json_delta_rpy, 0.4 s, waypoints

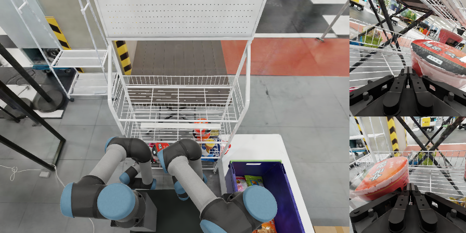R 409 81 494, 90 24 -37, 22 -97 -8, 1. L 440 221 461, 77 -61 -20, -50 -76 41, 1. Camera -112 37 1817, 54 2 -84, 1 -100 -1

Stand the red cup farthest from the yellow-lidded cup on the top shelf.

{"right": {"position": {"x": -16.8, "y": 27.9, "z": 7.7}, "rotation": {"roll": 0.9, "pitch": 2.0, "yaw": 0.6}, "grip": 0.00}, "left": {"position": {"x": -22.1, "y": 22.4, "z": 5.1}, "rotation": {"roll": 0.2, "pitch": 2.0, "yaw": 0.0}, "grip": 0.01}}
